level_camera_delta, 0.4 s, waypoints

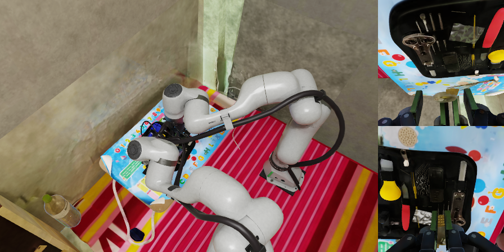R -59 1135 678, 1 100 0, 92 -1 -40, 13. L -72 1137 643, 36 79 50, -81 0 59, 59. Camera 1231, 0 84 55, 100 0 0

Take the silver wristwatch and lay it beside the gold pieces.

R499500500500500500487 L499501502500501500447
